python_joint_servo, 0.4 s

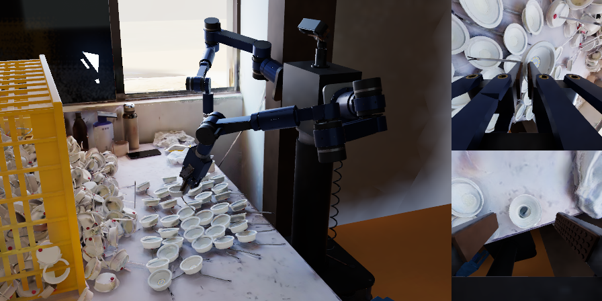R joints -7 22 -116 93 70 81, 315 -322 84, 1 0 -100, -34 -94 0, 74. L joints 3 45 -77 66 -47 115, 551 138 144, 22 -45 -87, 40 -77 50, 6. Camera 933 1618 845, -32 -88 -34, -94 34 0
right.servo_j([-0.125, 0.393, -2.016, 1.623, 1.218, 1.409])
right.gripper.move(0.074)
left.servo_j([0.051, 0.793, -1.337, 1.149, -0.825, 2.010])
left.gripper.move(0.006)

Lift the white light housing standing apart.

right.gripper.move(0.075)
left.servo_j([-0.033, 1.020, -1.243, 1.174, -0.811, 1.920])
left.gripper.move(0.001)
